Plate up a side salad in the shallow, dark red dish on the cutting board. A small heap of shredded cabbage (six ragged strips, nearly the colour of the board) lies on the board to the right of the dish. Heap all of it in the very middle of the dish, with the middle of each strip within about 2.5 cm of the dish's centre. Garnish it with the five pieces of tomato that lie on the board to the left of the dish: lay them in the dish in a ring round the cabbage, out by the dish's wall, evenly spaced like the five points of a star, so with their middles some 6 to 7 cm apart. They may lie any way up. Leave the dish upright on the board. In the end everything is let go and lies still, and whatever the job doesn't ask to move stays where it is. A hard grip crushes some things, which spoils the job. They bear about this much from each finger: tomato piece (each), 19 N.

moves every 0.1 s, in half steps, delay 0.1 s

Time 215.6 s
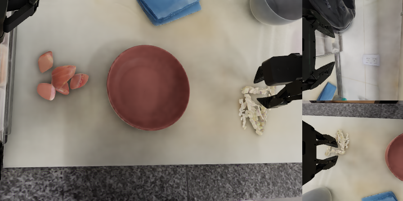C567 R628675296500600499485501599037e669592225 L483633335506528596600502493095e483624188

R499506502e503494503
R501508502e503496503
R502504501
R501504502
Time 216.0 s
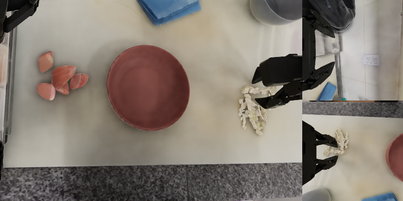C567 R628676296500600499485501599037e669592225 L483633335506528596600502493095e483624188

R500506500
R500508500
R500500500
hold
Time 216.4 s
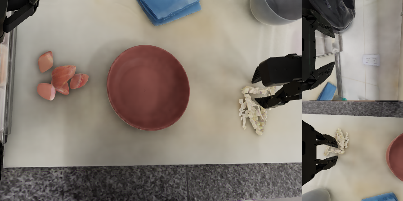C567 R628676296500600499485501599037e669592225 L483633335506528596600502493095e483624188

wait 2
R498496501
R498490499502502499500
R498492499502502499463
R500496500500500500463
R502500499500500500473
R500500500500500500488
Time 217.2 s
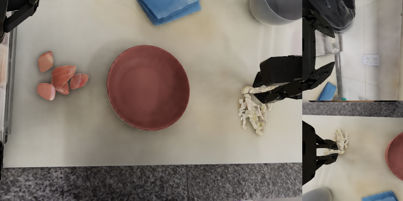C567 R627675296500600500486500599013e669591225 L483633335506528596600502493095e483624188

R500500500500498500488
R500500500500498500488
R500488500
R500476500
